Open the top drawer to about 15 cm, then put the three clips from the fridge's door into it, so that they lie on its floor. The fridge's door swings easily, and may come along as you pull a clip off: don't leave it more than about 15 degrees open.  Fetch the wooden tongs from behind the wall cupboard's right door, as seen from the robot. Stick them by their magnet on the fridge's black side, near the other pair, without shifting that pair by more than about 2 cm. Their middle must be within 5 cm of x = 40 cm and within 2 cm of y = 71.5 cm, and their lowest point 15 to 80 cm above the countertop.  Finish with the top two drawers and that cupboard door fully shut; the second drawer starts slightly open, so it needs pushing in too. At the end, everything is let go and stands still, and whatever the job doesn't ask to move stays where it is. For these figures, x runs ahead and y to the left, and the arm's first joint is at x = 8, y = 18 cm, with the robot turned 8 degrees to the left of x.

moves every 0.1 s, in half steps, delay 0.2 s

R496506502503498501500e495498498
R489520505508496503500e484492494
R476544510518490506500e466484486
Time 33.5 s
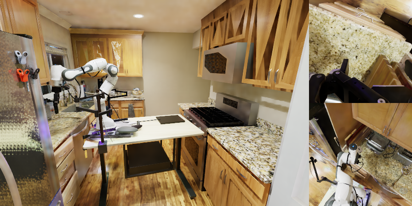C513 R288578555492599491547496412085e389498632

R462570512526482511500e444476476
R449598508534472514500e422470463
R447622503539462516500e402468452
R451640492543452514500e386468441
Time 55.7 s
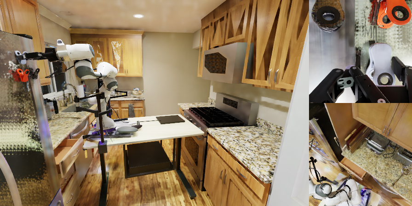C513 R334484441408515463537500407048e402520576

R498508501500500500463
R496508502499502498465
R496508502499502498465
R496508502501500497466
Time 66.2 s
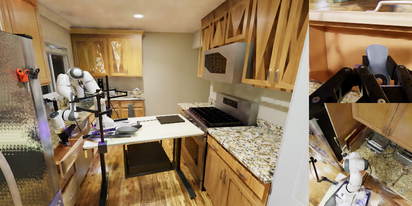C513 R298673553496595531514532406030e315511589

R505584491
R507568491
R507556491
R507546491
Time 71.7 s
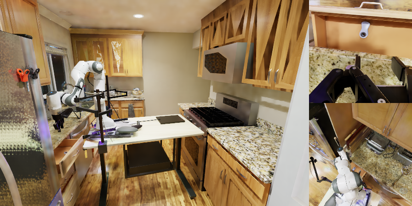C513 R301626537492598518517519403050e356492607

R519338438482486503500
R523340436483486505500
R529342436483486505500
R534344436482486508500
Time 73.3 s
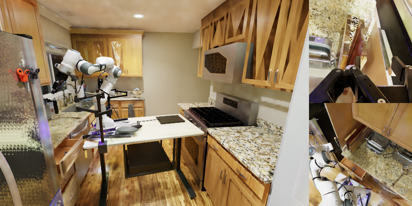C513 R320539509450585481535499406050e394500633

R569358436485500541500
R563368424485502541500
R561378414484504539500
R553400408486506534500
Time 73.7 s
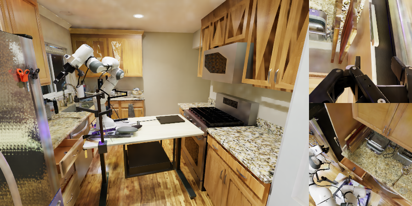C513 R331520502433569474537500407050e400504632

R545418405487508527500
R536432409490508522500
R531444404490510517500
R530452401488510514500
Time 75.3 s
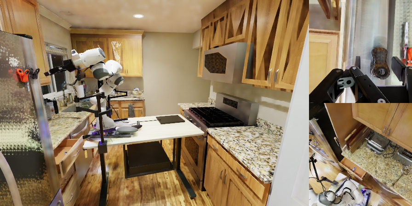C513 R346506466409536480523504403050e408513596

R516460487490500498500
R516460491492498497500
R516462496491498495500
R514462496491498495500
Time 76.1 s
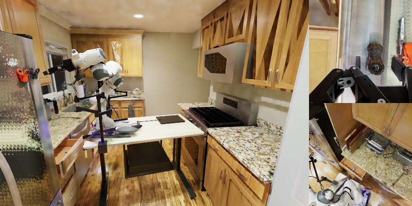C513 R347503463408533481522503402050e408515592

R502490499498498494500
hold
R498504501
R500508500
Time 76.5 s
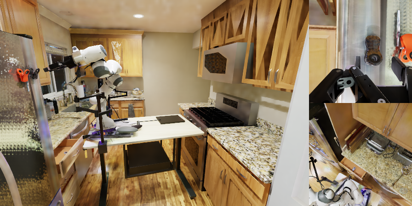C513 R348499463408534479523500403050e407514592

R504508498
R504508498
R502506499
hold
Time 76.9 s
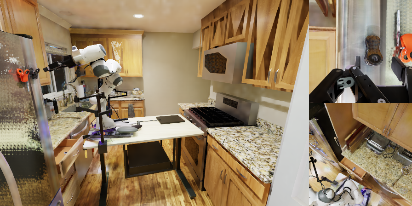C513 R348500463409535478523500403050e406513592

hold
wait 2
R477510497
R456520493
R431528486499500498500
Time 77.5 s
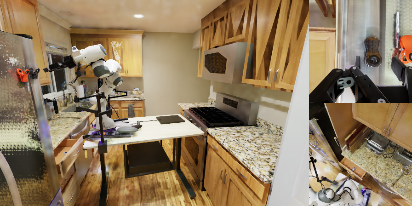C513 R348500463409536479523500403050e406513592

R415530477
R422524479
R433518480
R449514482
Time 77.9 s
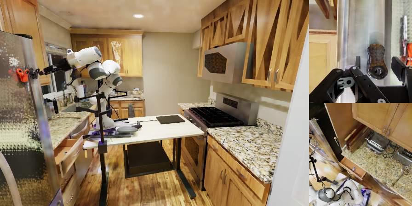C513 R340505462409537481521501402050e405513591

R469506487497496503500
R483500490497496503500
R492494490497496503460
R496490491497494503460
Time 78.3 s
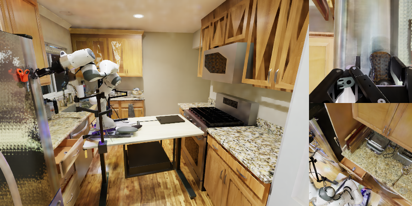C513 R332509460409538481521501402050e403512589

R497490493497494503460
R495490493499496503463
R495492498500496504467
R495492498500498504467
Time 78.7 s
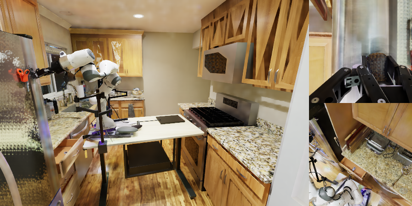C513 R332509460410538480522500402033e403512589

R497492497499498503467
R495492498
R495492498
R495494498
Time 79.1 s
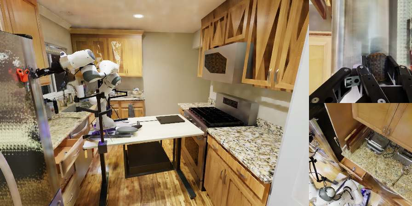C513 R332509460409537479522500403033e403512590

R495494498
R513482505
R530468514
R551454524
R571450531
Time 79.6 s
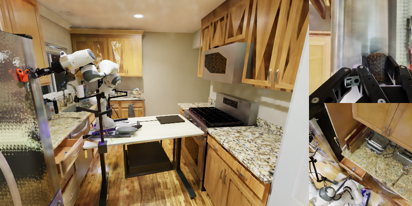C513 R332508460409536479523500403033e403512590

R569468530
R554486525506502498490
R530500520507502497490
R515506515507504497490
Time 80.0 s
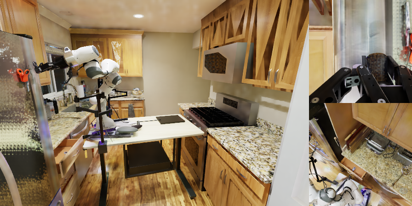C513 R338500461409534476524497403033e404511592

R509508516507504497490
R511510515507504497490
R512508512508504499490
R514506507506502498490
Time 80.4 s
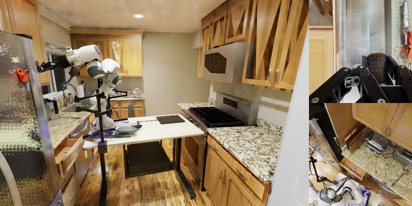C513 R339500462409535477524497403033e404511593

R512504502
R508504499
R503506497
R501504497
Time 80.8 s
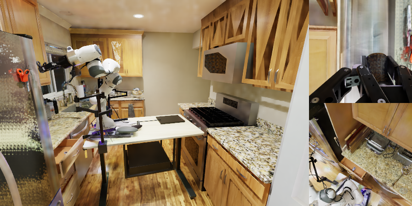C513 R340500464409535479523500403033e404511593

hold
hold
hold
hold
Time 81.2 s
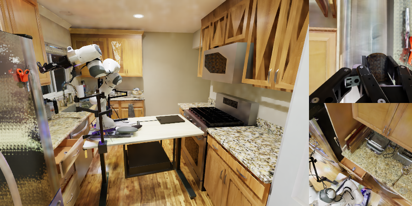C513 R341501464409537478523500403033e404512593

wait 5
R499506529502496495490
R496512558504490490490
R495518580506488482490
R493530592508482477490
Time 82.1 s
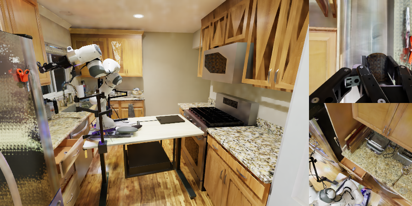C513 R341500465409536479523500403033e405511595

R489544592508478473490
R485556584510478472490
R478572577509480470490
R473584570510482468490
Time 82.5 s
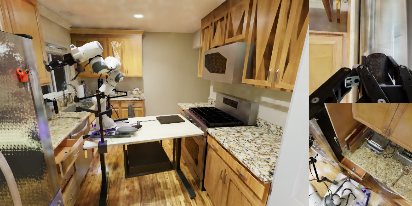C513 R340499479413544476527500404033e405507609

R472586564509484470490
R468592557509486470490
R463598552509490470490
R464600548510492472490
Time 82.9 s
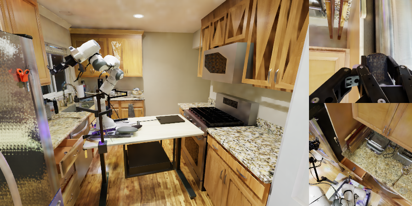C513 R337506491423557473533500405033e401503623

R461604542510494472490
R462606538509494470490
R464606533509494470490
R462608529509496470490
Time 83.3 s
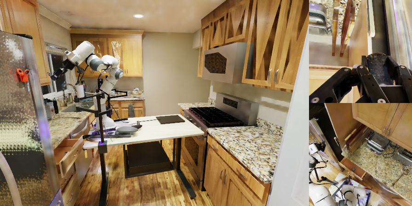C513 R331516499432569476534500406033e397502629

R463610524509496470490
R464610522510496472490
R464612522510496472490
R465614521509498470490
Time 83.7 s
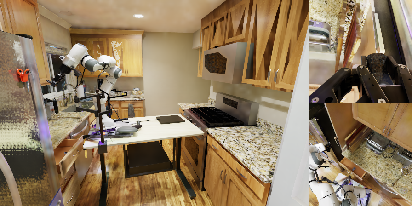C513 R325528505443580480533499406033e394500631

R468612522509498470490
R470612521510498472490
R473614522511498474490
R476614521509498475490
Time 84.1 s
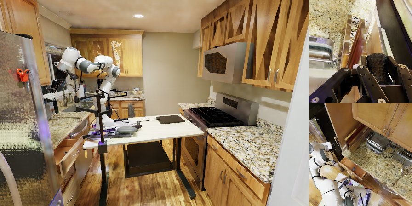C513 R318540509455588485531500405033e389498631

R479616522510498476490
R480618524510500476490
R481616523509500479490
R485620521509500479490
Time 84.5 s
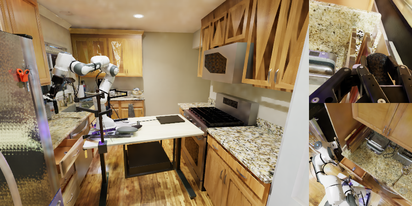C513 R313553513465593490530501405033e385496629

R486622523509500481490
R490620524509502481490
R490620524510502483490
R493622525510502483490
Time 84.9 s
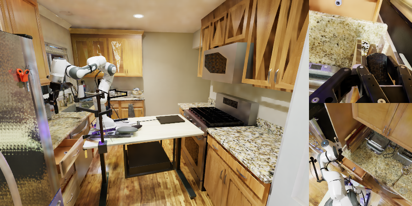C513 R309566516474597495528502404033e380494627

R493620525509502485490
R496622526510502487490
R496622528510502487490
R496620528511502489490
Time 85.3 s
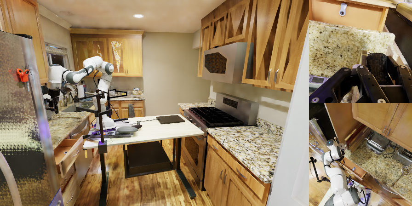C513 R306579520482598500526505404033e375493623

R498622527511504491490
R499624529512504493490
R501622528511504495490
R502622530512506497490
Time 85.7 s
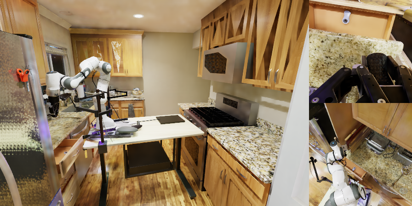C513 R304593523488599505524507403033e370492619

R504624531513506499490
R508622529513508501490
R511624530513508501490
R512624530513508501490
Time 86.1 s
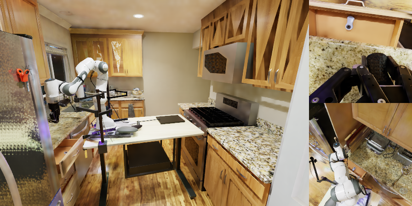C513 R303607526492599509522511403033e364491614

R514622529513506501490
R514622529513506501490
R516624528513506499490
R518620527513506499490
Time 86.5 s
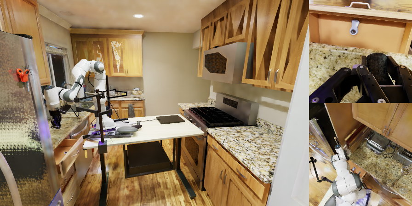C513 R302621530493599515519516403033e355492608

R520622526513506499490
R520624526511506500490
R522622526510506498490
R521622524510506498490
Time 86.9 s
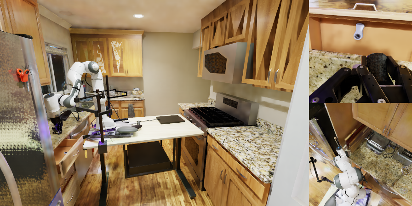C513 R301635533494598521516521404033e345494601

R520624522510504498490
R520612516508504499490
R524608510506502498490
R526602506
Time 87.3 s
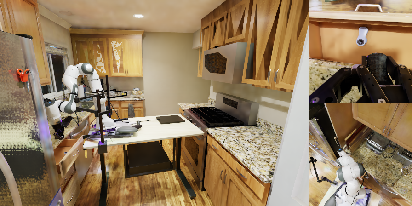C513 R301649536496597525513525404033e334499595

R528602504
R528602504
R525602503
R525602503
